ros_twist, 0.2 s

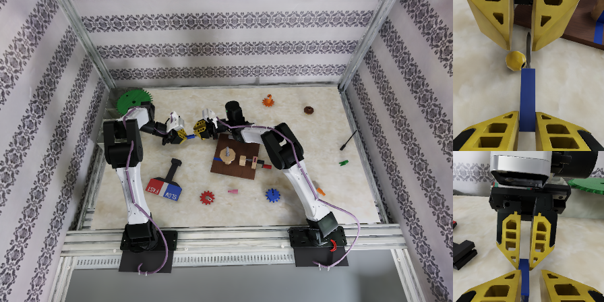R 433 146 82, -10 99 -11, 99 10 1, 13. L 421 201 48, 4 -81 -59, -99 -9 7, 10. Camera -177 22 957, 50 0 -87, -2 -100 -1

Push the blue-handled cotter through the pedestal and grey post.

right_twist: {linear: {x: 0.008, y: -0.032, z: 0.002}, angular: {x: 0.00, y: -0.01, z: 0.03}}
right_gripper: {position: 0.012}
left_twist: {linear: {x: -0.004, y: -0.010, z: -0.001}, angular: {x: 0.00, y: 0.00, z: 0.00}}
left_gripper: {position: 0.000}
